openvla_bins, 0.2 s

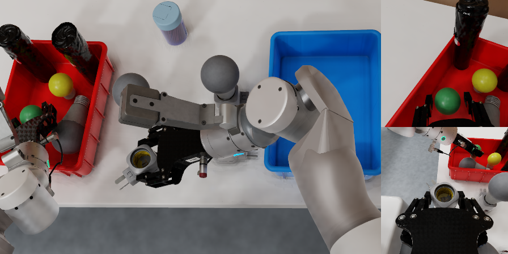R -66 49 800, -68 25 68, 2 -93 37, 45. L -281 -19 959, -23 -46 86, 88 -47 -2, 53. Camera 870, -21 -35 -91

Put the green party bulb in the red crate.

128 128 128 128 128 128 0 128 128 128 128 128 128 188
